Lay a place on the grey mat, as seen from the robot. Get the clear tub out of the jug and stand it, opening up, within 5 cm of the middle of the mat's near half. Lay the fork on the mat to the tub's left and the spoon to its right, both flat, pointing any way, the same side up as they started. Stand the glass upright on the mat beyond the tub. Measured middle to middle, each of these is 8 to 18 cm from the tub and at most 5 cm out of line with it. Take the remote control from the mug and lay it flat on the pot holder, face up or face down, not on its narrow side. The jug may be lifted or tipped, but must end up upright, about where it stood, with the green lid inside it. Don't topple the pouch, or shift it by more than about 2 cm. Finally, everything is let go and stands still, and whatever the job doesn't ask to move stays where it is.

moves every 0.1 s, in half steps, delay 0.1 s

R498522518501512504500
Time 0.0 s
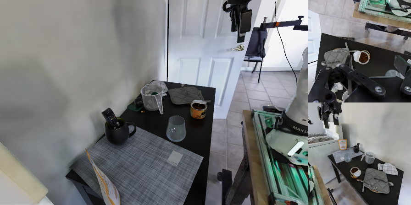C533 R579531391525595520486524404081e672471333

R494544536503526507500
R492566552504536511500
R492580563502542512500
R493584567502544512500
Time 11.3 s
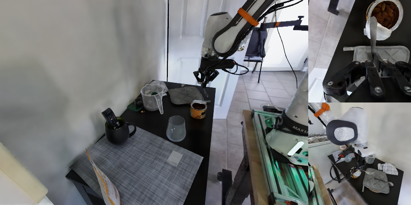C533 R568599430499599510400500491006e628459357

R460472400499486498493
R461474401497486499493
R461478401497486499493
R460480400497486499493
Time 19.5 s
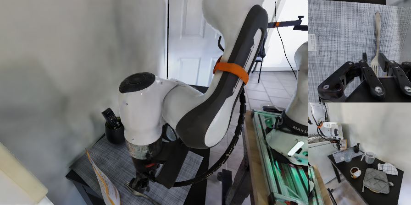C533 R497618313501600499449499414029e580478349

R568442590503500501540
R567448588503498501539
R565450587503498501531
R563452589501500502523
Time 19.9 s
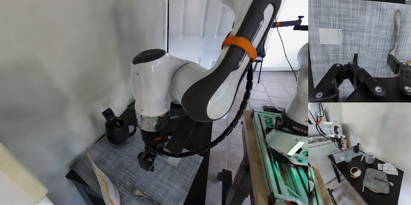C533 R503611326501600499450500413062e590471352

R562454590501500502515
R562456592501500502507
R562460592
R562462592
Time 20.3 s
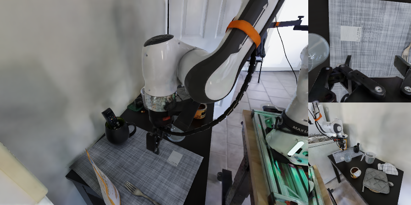C533 R509606339502600499451500413081e598466353

R560464593
R560466593
R559470595503500503500
R557474590
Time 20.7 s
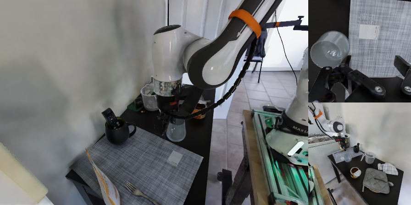C533 R515603352502600499451500413081e606463353

R546478566
R542484555
R539490547
R536492544
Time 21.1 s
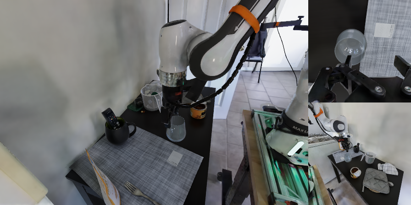C533 R520601363502600499452500412081e610462353

R533494541
R527492537
R523496528
R518500521
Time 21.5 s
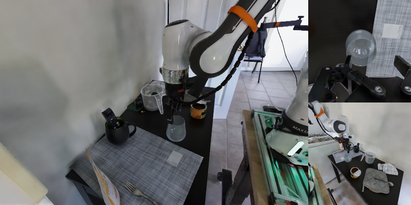C533 R523602369503600499452501412081e611462353

R517504517500502506500
R515506518500502506500
R511508519501502508500
R508508516503502507500
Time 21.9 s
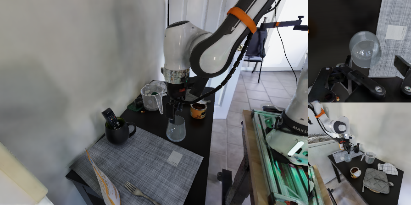C533 R525603370503600499453501412081e612462354

R507504512503502507500
R504502509502502506500
R504502509502502506500
R502500510502502506500
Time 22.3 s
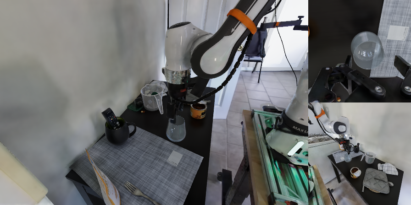C533 R526604371503600499453501412081e612462354

R502500510502502506500
R503500507502502506500
R504500505
R503498501
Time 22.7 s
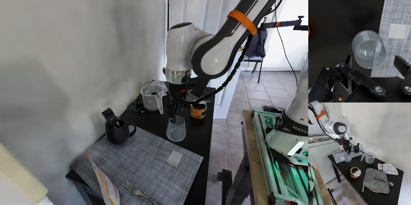C533 R526604372501600500452500412081e612462354

R502494499
R501494497
R501494497
R501496497
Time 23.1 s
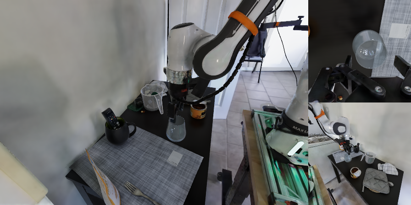C533 R526604372500600500451500413081e612461354

hold
hold
hold
hold
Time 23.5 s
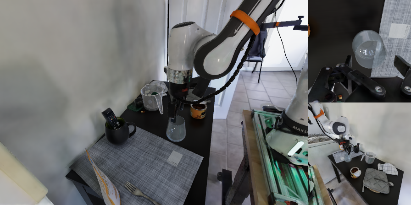C533 R526604372500600500452500412081e612461354

hold
R498522501
R499544503
R496562501
R494574502
R492566501
R489554500
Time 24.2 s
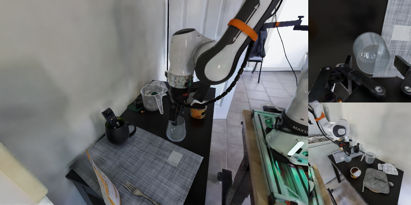C533 R527609372500600500452500412081e609462356

R489534500
R487520500
R485512501
R485510501
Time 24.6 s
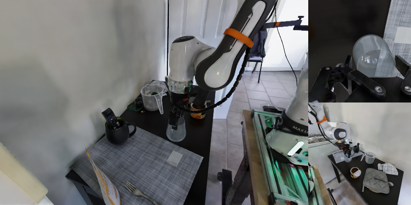C533 R528614372500600500452500412081e606464358

R485510501500502500460
R487510500500502500460
R487508500500500500460
R492508501500500500460
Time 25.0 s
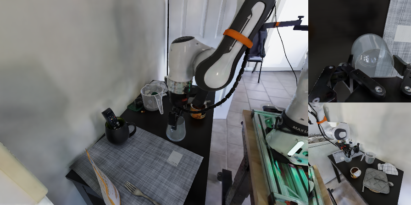C533 R526614372500600500452500412074e605464358

R497508499499500498460
R499508498497500499460
R502508499
R504508499
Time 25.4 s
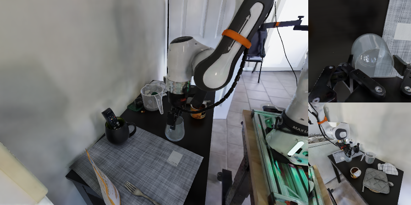C533 R525614372500600501452500412074e605464358

R504508499
R504508499
R504488499
R504468499
R504438499
R506410498
R506402498
R509406495
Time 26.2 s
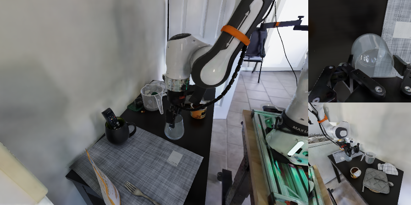C533 R524610373500600500451500413074e606464357

R514428491
R517450487
R517466487
R517474487
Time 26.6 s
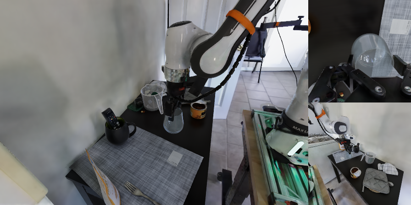C533 R524603374500600501451501413074e612462354

R517476487
R514476491
R511480496
R510486498
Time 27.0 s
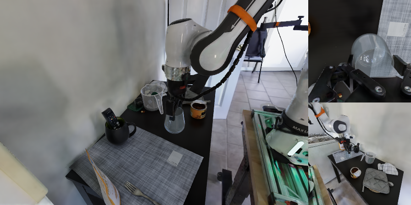C533 R525600372501600499452500412074e614461353

R507494502
R505502502
R501506504
R497506503
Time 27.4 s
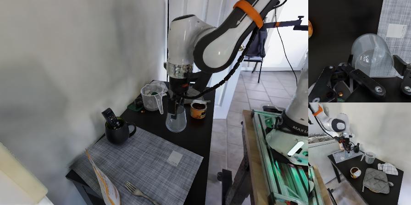C533 R526599372500600500452500412074e616460352

R495504504
R494504502
R494504500
R494504500
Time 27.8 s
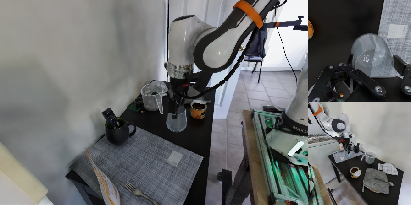C533 R527599372501600500452500412074e616460352

R494504500
R494504500
R494504500
R494504500
R492502501
R492502501
R494500500
R496500501
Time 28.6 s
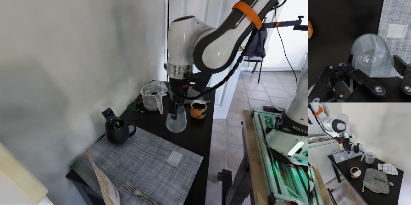C533 R526600372500600499452500412074e616460352

hold
hold
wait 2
R492474495
R482450487
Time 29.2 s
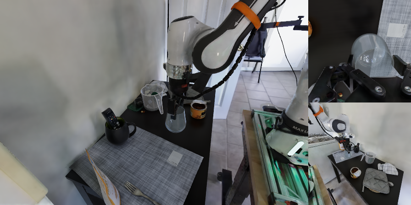C533 R525600372500600499452499412074e615461352

R460446468
R448450451
R441458439
R436480432
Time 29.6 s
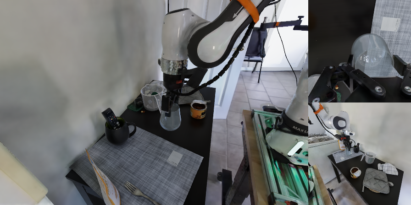C533 R519594369498600500453499412074e615461352

R432502434500504496490
R429518437502502493490
R428532444502502493490
R426538445502502493490
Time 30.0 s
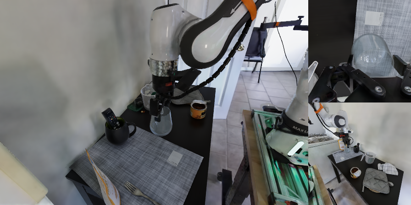C533 R508592359497600499453498412074e609462352

R425542447502502493490
R425546449504502492490
R425550449504502494490
R428552450504502494490
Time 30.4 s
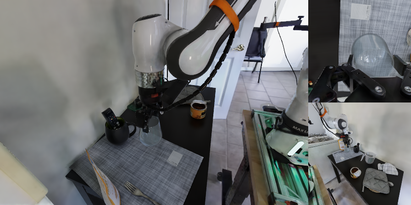C533 R496598350498600498453497412074e597467356

R449540466504502494490
R455540472504502494490
R463540482505502496490
R467538485507502495490
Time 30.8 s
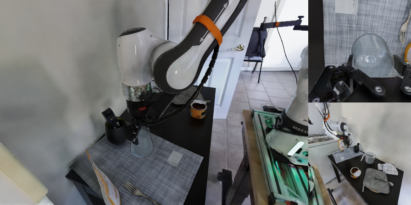C533 R489604344499600497453497412074e588472357

R471536485507502497490
R474532486507502497490
R479528489507502497490
R482522492506502498490
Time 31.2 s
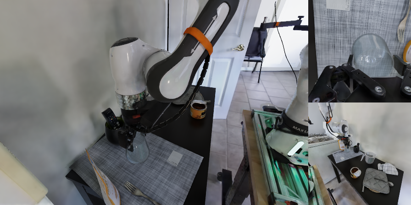C533 R485609341500600497452497412074e582476358

R489516498506502498490
R492516501508502499490
R494516502508502499490
R494520500508500499490
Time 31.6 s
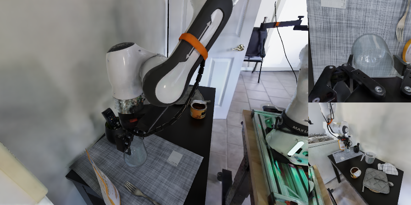C533 R484611340500600497452497412074e580478358

R496520500506500500490
R494516500506500500490
R496510501506502500490
R497506503508500499490
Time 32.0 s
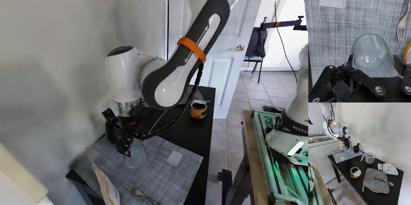C533 R483613340500600497452497412074e579479358

R499506503508500499490
R499506503508500499490
R501506502506502500490
R503506501
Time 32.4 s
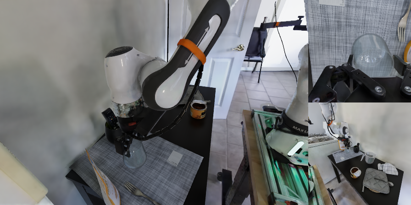C533 R483613340500600499452499412074e578480358

R503506503
R504504505
R504504505
R504504505
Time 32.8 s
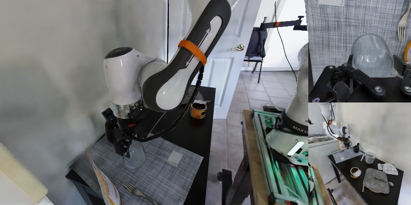C533 R482613340500600500452500412074e578480357

R504504505499500498514
R504504505499500498507
R503504503499500498507
R503504501
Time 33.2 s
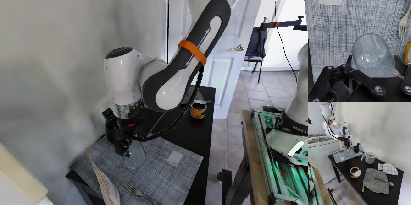C533 R483614341500600500451500413081e578480357

R501498497
R500494496
R499492496
R499492496
R500494496
R500494496
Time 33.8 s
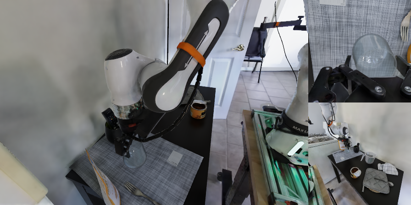C533 R483614341500600500451500413081e578480357

R503496497
R502468499
R503440501
R516428526500504500500
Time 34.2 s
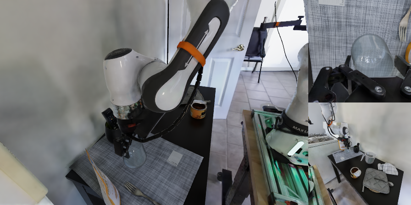C533 R482613340500600500452500412081e578480357

R531424548500510500500
R541436557498514501500
R556456569497518499500
R564472574497518499500
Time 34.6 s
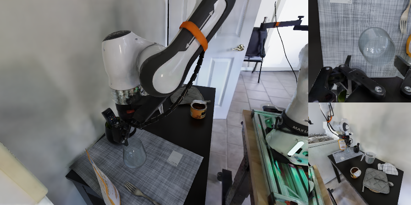C533 R483604347500600501448501414081e584476357

R570480578496520500500
R571484582496520500500
R570484583496522501500
R565484582497522503500
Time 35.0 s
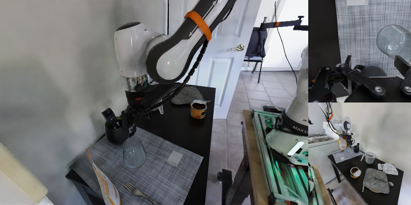C533 R491601361502600501440502420081e590471360

R563484581497522503500
R562486579498520505500
R559488578498520505500
R559490578498520505460
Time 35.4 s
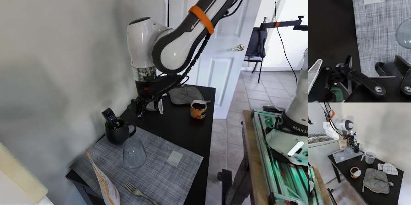C533 R498599372503600501433503425081e595469361

R557490579496522506460
R555492580496522508460
R555492580496522508467
R555494580498522507476
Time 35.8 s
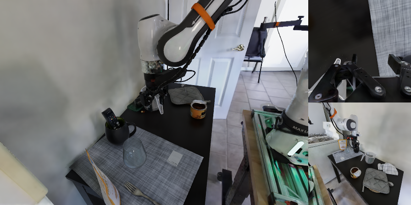C533 R506598387503600501426503433053e600467362

R555494578498522507484
R553494578498522507493
R553494578498520507500
R551496579498520507500
